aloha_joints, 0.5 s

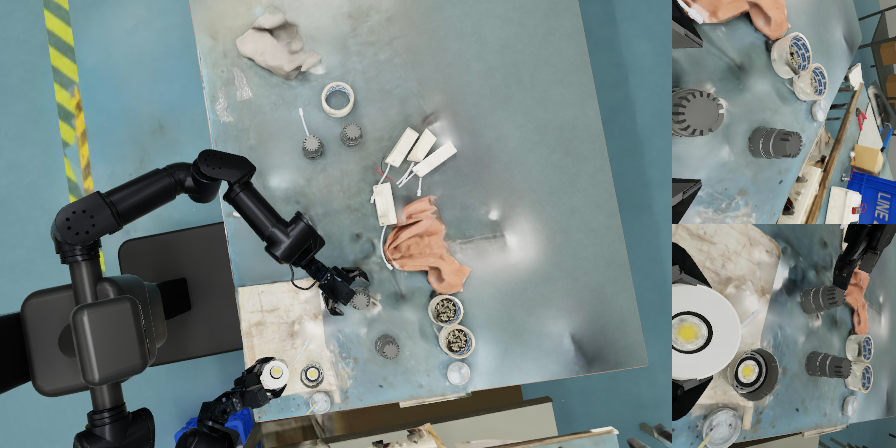R joints 44 -61 -10 -150 -75 36 -44, 301 -235 122, 69 14 -71, 20 -98 0, 71. L joints -55 22 -69 -83 61 39 7, 561 -79 113, 51 -61 -60, -76 -65 1, 106. Camera 536 85 1464, 1 4 -100, 98 -20 0
[-0.967, 0.376, -1.210, -1.456, 1.068, 0.673, 0.120, 1.00, 0.775, -1.057, -0.180, -2.624, -1.317, 0.634, -0.760, 0.67]

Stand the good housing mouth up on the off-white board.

[-0.957, 0.309, -1.241, -1.335, 1.011, 0.605, 0.079, 0.85, 0.745, -1.036, -0.068, -2.562, -1.205, 0.594, -0.711, 0.45]
